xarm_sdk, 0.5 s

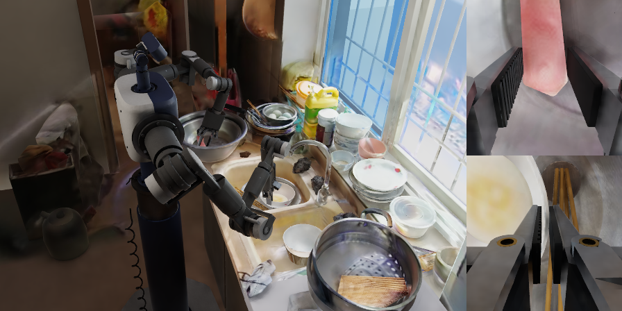R 461 -103 83, 14 10 -98, -75 -64 -17, 6. L 296 288 173, -32 12 -94, 92 -21 -34, 34. Camera -249 -1453 1358, 31 77 -56, 93 -37 0
right.set_servo_cartesian([461.4, -103.4, 82.9, -170.0, -0.8, -49.4])
right.set_gripper_position(65)
left.set_servo_cartesian([295.7, 287.8, 173.1, -159.9, -2.5, 76.1])
left.set_gripper_position(387)

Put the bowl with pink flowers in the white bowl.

right.set_servo_cartesian([454.0, -123.7, 142.3, -170.6, -1.1, -47.4])
right.set_gripper_position(0)
left.set_servo_cartesian([307.4, 270.3, 219.9, -161.5, -1.8, 70.8])
left.set_gripper_position(596)
